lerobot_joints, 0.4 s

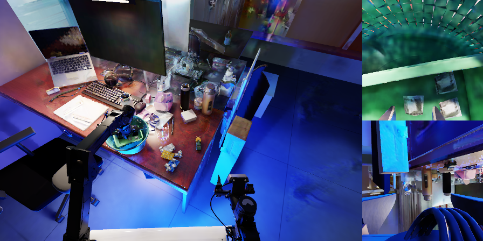R joints -3 3 0 -11 -3 1, 238 -301 88, 96 1 -27, 0 100 4, 88. L joints -14 133 120 -61 -9 -27, 505 197 50, 27 8 -96, 24 -97 -2, 31. Camera -58 -69 839, 65 -3 -76, -3 -100 1
{"right_j1.pos": -2.6, "right_j2.pos": 2.7, "right_j3.pos": 0.0, "right_j4.pos": -10.8, "right_j5.pos": -3.1, "right_j6.pos": 1.1, "right_grip.pos": 100, "left_j1.pos": -13.9, "left_j2.pos": 133.2, "left_j3.pos": 119.8, "left_j4.pos": -61.2, "left_j5.pos": -9.2, "left_j6.pos": -26.6, "left_grip.pos": 35}

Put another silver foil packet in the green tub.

{"right_j1.pos": -2.6, "right_j2.pos": 2.7, "right_j3.pos": 0.0, "right_j4.pos": -10.8, "right_j5.pos": -3.1, "right_j6.pos": 1.1, "right_grip.pos": 100, "left_j1.pos": -14.1, "left_j2.pos": 132.4, "left_j3.pos": 120.9, "left_j4.pos": -62.7, "left_j5.pos": -9.0, "left_j6.pos": -26.6, "left_grip.pos": 35}
